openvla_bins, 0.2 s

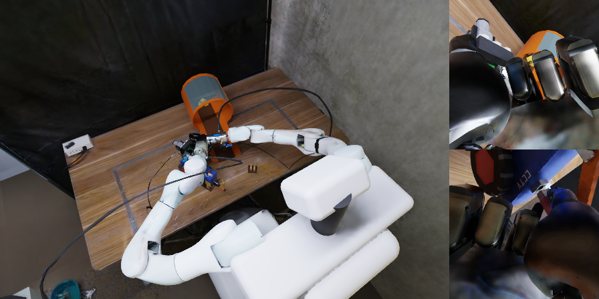R -166 46 1298, -58 80 -19, 80 50 -34, 13, tips 38 -145 240, 39 -166 239, 32 -137 143, 51 -142 133, 63 -143 118. L -175 -20 1202, -76 -23 61, 58 -67 46, 52, tips -47 136 237, -47 199 237, -17 148 143, 1 156 132, 19 160 122. Camera 1249, 0 -55 -83

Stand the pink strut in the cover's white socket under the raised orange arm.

128 129 130 128 128 128 0 128 128 128 128 128 128 128 128 128 128 128 128 128 128 128 128 128 128 128 128 128 20 128 128 128 128 128 128 128 128 128 128 128 128 128 128 128
